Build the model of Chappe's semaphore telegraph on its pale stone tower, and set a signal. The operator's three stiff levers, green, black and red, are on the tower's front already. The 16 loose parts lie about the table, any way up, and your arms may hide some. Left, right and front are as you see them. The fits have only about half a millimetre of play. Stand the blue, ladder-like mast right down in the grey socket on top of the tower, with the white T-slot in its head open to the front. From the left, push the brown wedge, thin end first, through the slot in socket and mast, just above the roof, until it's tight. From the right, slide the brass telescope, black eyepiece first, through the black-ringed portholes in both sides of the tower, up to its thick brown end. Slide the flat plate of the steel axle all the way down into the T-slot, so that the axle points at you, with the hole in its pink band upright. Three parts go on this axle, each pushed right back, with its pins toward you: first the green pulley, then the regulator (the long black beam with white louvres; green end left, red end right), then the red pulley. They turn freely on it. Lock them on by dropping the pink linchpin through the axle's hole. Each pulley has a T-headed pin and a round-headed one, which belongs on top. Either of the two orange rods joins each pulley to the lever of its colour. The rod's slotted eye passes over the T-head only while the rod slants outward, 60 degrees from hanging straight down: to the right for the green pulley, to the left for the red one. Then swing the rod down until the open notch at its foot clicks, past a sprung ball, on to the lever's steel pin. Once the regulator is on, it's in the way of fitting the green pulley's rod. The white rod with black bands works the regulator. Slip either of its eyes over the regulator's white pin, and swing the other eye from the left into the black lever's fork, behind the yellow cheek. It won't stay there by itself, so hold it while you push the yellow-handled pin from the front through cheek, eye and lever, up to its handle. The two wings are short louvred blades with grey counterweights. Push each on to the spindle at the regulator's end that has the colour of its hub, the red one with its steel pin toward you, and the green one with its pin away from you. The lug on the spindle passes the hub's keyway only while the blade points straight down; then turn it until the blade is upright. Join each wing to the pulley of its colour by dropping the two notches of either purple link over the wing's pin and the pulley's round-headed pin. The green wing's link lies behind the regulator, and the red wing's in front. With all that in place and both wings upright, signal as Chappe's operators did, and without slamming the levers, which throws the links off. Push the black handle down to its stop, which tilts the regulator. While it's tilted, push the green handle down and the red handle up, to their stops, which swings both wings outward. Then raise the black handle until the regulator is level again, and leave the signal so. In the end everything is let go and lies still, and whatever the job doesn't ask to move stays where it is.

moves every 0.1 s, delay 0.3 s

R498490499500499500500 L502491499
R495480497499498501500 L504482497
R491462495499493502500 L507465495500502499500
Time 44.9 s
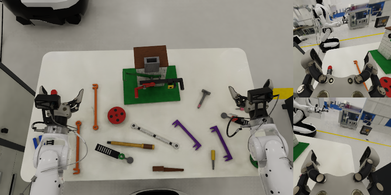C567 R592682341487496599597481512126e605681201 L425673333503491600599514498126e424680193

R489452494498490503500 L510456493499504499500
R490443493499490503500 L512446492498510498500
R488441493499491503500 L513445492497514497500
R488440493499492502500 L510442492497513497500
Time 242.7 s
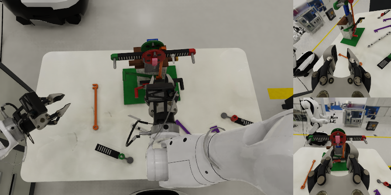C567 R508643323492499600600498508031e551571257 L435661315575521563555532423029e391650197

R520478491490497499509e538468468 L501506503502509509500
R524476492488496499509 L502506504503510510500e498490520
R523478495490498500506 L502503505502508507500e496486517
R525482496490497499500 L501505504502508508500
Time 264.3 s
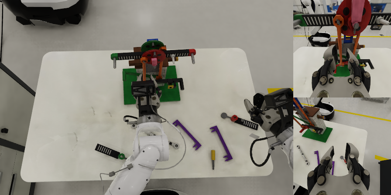C567 R584669315464540584593504538033e639584223 L499665337496500600600497504026e457685213

R488516484487504498500 L463498484500507500500
R489515486489503498500 L461496488500505500500
R489517485488503498500 L460496490500504501515
R490517484487503498500 L459496492501505501515
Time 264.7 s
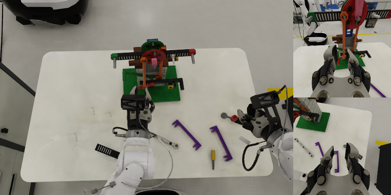C567 R580676308474560575596507528033e636581226 L493665326508501600600497492026e446686202

R489517484488503499500 L458496493501504501510
R490517485488503499500 L458496494500503501500e473489481
R489518484487503498500 L459496495500504501500
R490517485488503498500 L458496496500503501500
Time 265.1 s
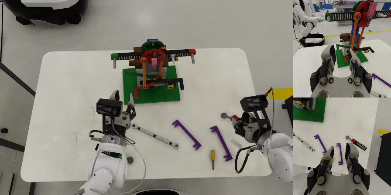C567 R577683302480573565597508521033e635581231 L479663321517501599598497483039e432683194

R490517486488502499500 L458496496500503501500
R492518486487503498500 L458495496501504501500
R493518487488503498500 L458496497501504501500
R492517487488502499500 L457498497500504501500
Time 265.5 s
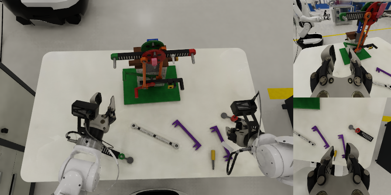C567 R573689295485584551598509515033e632583238 L465662318525502597597497475040e422678187

R493518487487503498500 L456498497499504502500
R493517489488503498500 L456497498500503502500
R492518488486503498500 L458497498500505501500
R493518488486503498500e478500523 L462499499500507501500
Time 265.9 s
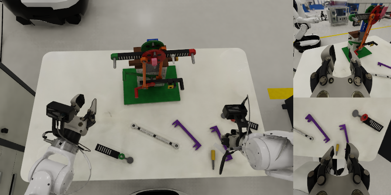C567 R570696289489593536599508509033e627583245 L451661316534502594594496466040e413671182

R494515491489502499500e480499520 L466498500500505502500
R496514492489502499500 L477499501500503501500
R497514493488503498500 L487499501500502501500
R496513495489503498500 L491499501500502501500
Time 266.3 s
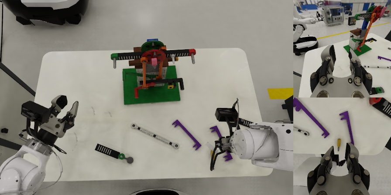C567 R567703284493598518600507503033e620584254 L437660314543502590590497457040e406665180

R497508497493501499500 L492497501
R499507498494501499500 L494498502
R499507497493502499500 L496498502
R498508497493502499500 L496498502
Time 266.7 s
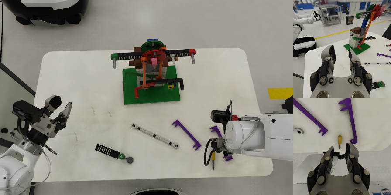C567 R566707281496600503600504499033e614586260 L433660313547503588588497453040e404662180

R498507498493501500500 L496498502
R499505499495501500500 L496498502
R500505500496501499500 L497498501
R499505498494501499500e488502508 L498498501
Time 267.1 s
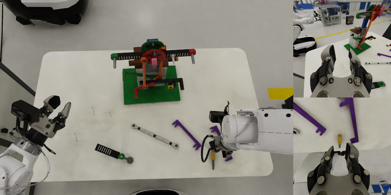C567 R565710280497600493600503496033e610588263 L433660313547503588588497453040e404662180

R500504499496501500500e491500505
R501502501
hold
hold
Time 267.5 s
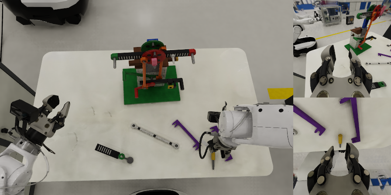C567 R565712280497599486600502495033e607589266 L432660314547503588588497453040e403662180

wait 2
R500509499
R500517499
R500522498
R500523499
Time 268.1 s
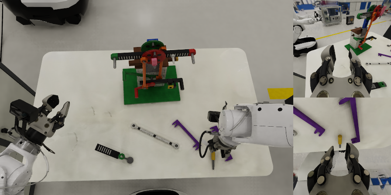C567 R565713280497599486600502494033e606590266 L432659314547502588588498453040e403662180

R500519499
R500513500
R499506501500499500467
R499502501500499500467
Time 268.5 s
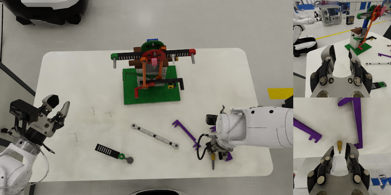C567 R565721279497599485600502494033e605595269 L432659314547502588588498453040e403662180

R499500501500500500480e504503499
R500500500500500500488e504503499
R500500500501500500488
R500500500501500500488
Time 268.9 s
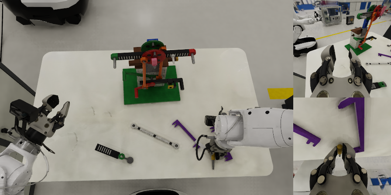C567 R565723280498599485600501495013e604597270 L432659314547502588588498453040e403662180

R500493500
R501487500
R500479500
R500475500
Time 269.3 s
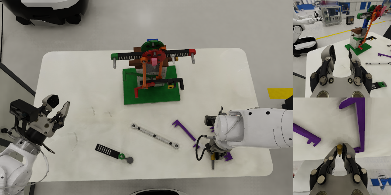C567 R565723280498599486600502494013e605597269 L432659314547502588588498453040e403662180

R500478500
R500484500
R501492499
R500497499
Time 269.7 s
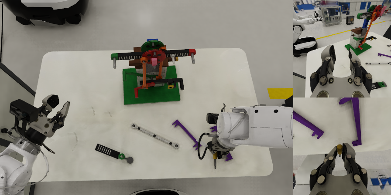C567 R565715280497599486600502494013e607592267 L432659314547503588588498453040e403662180

hold
hold
hold
hold
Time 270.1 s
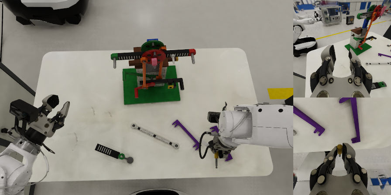C567 R565712280497599486600502494013e607590266 L432659314547503588588498453040e403662180

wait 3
R501496501503499500490 L504495492
R502493501507498501490 L508489485
R506484503512496503490 L513486479493501497500
R511477504515495504490 L514487477487502495500
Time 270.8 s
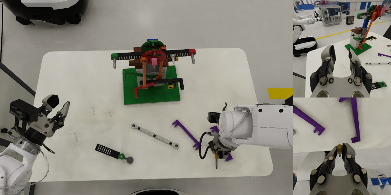C567 R565712279498599487600502495013e608589265 L432659313547503588588498453040e403662180

R514471507516496504490 L514487479486502495489
R517470507514496503490 L512491482486502496489
R513477506511497502490 L509493487490502497492
R514478508510498503490 L508493488490502497500
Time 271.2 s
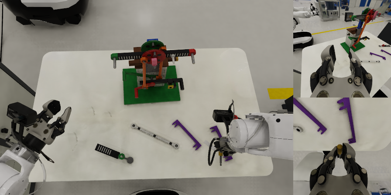C567 R568705282493600505600507501013e616584257 L436654306548511587588487454038e403659175

R517474510512497503490 L510494486488502496500
R518474510512497502490 L511493486489502497500
R516474510511497503490e520498459 L511494487489503497500
R518473513512497503490e518500457 L512494486488503497500
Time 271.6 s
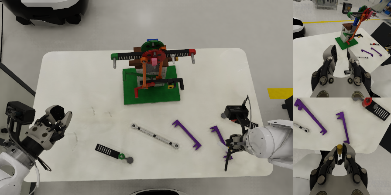C567 R574694285488597522599510508013e625578243 L440651301551523583585473455030e400655174

R516474513512497503490 L511494487489502497500
R517475513512497503490 L512493487489503497500
R518474515513497503490 L513493487488503497500
R516478513511498502490 L512493489490503497500
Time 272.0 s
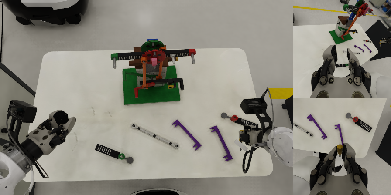C567 R581684291482591538598513515013e633576227 L444649296555534576582460459030e397652175

R514478515512497502490 L513495488489503497500
R515475519515496503490 L515496486485503496500
R513483514511498502490 L512496490491503497500
R511486514511498502490 L512497491490502497500
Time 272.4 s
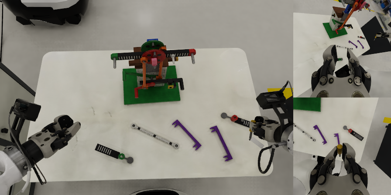C567 R586674297475582552596514523013e635574215 L449647291560543568578449464030e394649178

R510482519516496503490 L516499487484502496500
R510483522518496504490 L519500486483503496500
R506487521517496504490 L519501488483503495500
R501492519517496504490 L520504490482502495500
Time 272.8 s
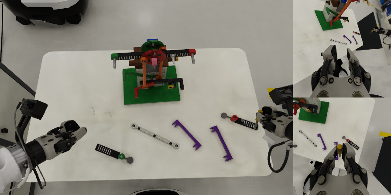C567 R590666304468569565594514531013e635575209 L455646287565551557573438472030e391644183

R499494519517495504490 L519506491482501495500
R496500515517495504490e512524513 L519508492482501495500
R496502515517496504490e512528514 L519510494482500496500
R494506511516495504490 L518512497482498497500
